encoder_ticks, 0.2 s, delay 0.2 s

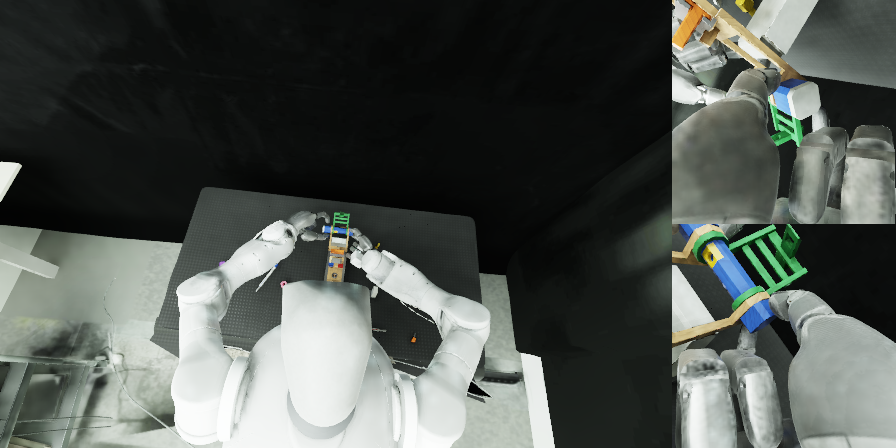R joints 71 -34 -8 77 47 -30 7, 556 -47 117, 72 69 -2, 3 0 100, 23, tips -41 -81 195, -38 -110 195, -21 -77 97, -3 -80 91, 17 -87 79. L joints 62 -26 11 57 -85 -10 6, 560 52 115, 7 -67 -74, 100 7 3, 44, tips -48 74 197, -45 126 197, -20 80 100, 0 82 92, 19 85 84. Camera 52 -12 1242, 43 2 -90, 10 -99 2
2855,1663,1952,2926,2588,1704,2131,23,-41,-81,195,-38,-110,195,-21,-77,97,-3,-80,91,17,-87,79,2752,1749,2169,2701,1078,1931,2115,44,-48,74,197,-45,126,197,-20,80,100,0,82,92,19,85,84

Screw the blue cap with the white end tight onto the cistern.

2844,1668,1958,2929,2591,1695,2169,0,-41,-81,195,-38,-110,195,-21,-77,97,-3,-80,91,17,-87,79,2752,1749,2169,2701,1078,1931,2115,47,-48,75,197,-45,126,197,-20,80,100,0,82,92,19,85,84
